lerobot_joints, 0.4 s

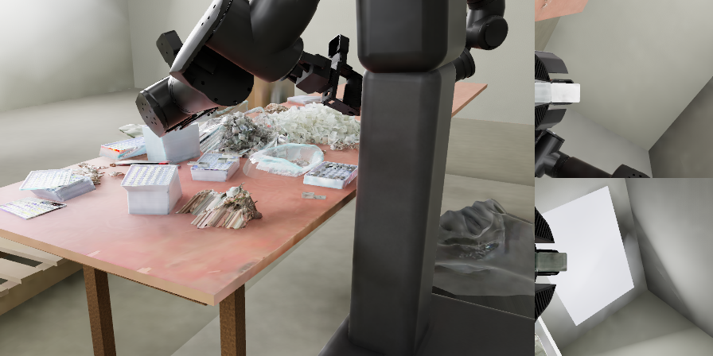R joints 21 -25 37 -99 -50 -39 41, 290 -31 302, 60 65 45, 78 -39 -48, 34. L joints -16 35 -41 -88 58 11 -79, 298 4 291, -26 -92 30, -79 38 49, 17. Camera -284 979 391, 47 -82 -31, -87 -50 0
{"right_j1.pos": 21.3, "right_j2.pos": -25.3, "right_j3.pos": 36.7, "right_j4.pos": -99.4, "right_j5.pos": -49.8, "right_j6.pos": -39.1, "right_j7.pos": 40.8, "right_grip.pos": 36, "left_j1.pos": -15.5, "left_j2.pos": 34.9, "left_j3.pos": -41.5, "left_j4.pos": -87.9, "left_j5.pos": 57.6, "left_j6.pos": 10.9, "left_j7.pos": -78.6, "left_grip.pos": 18}

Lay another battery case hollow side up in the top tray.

{"right_j1.pos": 20.6, "right_j2.pos": -24.7, "right_j3.pos": 37.0, "right_j4.pos": -99.6, "right_j5.pos": -49.1, "right_j6.pos": -38.5, "right_j7.pos": 39.9, "right_grip.pos": 12, "left_j1.pos": -15.5, "left_j2.pos": 35.0, "left_j3.pos": -41.4, "left_j4.pos": -88.0, "left_j5.pos": 57.6, "left_j6.pos": 10.9, "left_j7.pos": -78.5, "left_grip.pos": 12}
